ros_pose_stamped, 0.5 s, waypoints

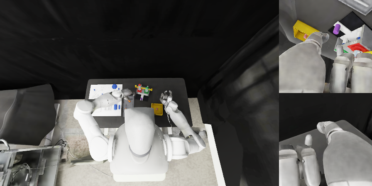R 494 -290 198, 96 -28 4, -24 -73 65, 24, tips -40 -79 197, -37 -108 195, -19 -77 100, 0 -79 94, 19 -84 81. L 455 71 139, -11 -34 -93, 91 -42 4, 30, tips -44 79 196, -41 116 197, -17 76 101, 2 78 95, 22 81 85. Camera 48 -4 1268, 37 0 -93, -1 -100 -1
right_pose: {position: {x: 0.4944, y: -0.2897, z: 0.1983}, orientation: {x: 0.678, y: 0.145, z: 0.635, w: 0.340}}
right_gripper: {position: 0.0243}
right_thumb: {thumb_x: -0.0400, thumb_y: -0.0786, thumb_z: 0.1971}
right_index: {index_x: -0.0375, index_y: -0.1082, index_z: 0.1955}
right_middle: {middle_x: -0.0189, middle_y: -0.0767, middle_z: 0.0998}
right_ring: {ring_x: -0.0003, ring_y: -0.0791, ring_z: 0.0938}
right_little: {little_x: 0.0193, little_y: -0.0842, little_z: 0.0813}
left_pose: {position: {x: 0.4548, y: 0.0712, z: 0.1389}, orientation: {x: 0.829, y: 0.528, z: -0.141, w: 0.116}}
left_gripper: {position: 0.0302}
left_thumb: {thumb_x: -0.0438, thumb_y: 0.0789, thumb_z: 0.1964}
left_index: {index_x: -0.0413, index_y: 0.1158, index_z: 0.1970}
left_middle: {middle_x: -0.0165, middle_y: 0.0762, middle_z: 0.1013}
left_ring: {ring_x: 0.0019, ring_y: 0.0781, ring_z: 0.0948}
left_little: {little_x: 0.0216, little_y: 0.0809, little_z: 0.0849}

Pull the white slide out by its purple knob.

right_pose: {position: {x: 0.4944, y: -0.2897, z: 0.1984}, orientation: {x: 0.679, y: 0.144, z: 0.635, w: 0.340}}
right_gripper: {position: 0.0254}
right_thumb: {thumb_x: -0.0397, thumb_y: -0.0795, thumb_z: 0.1968}
right_index: {index_x: -0.0374, index_y: -0.1079, index_z: 0.1954}
right_ring: {ring_x: -0.0002, ring_y: -0.0790, ring_z: 0.0939}
left_pose: {position: {x: 0.4738, y: -0.0220, z: 0.0845}, orientation: {x: 0.884, y: 0.465, z: 0.037, w: -0.022}}
left_gripper: {position: 0.0329}
left_index: {index_x: -0.0413, index_y: 0.1157, index_z: 0.1970}
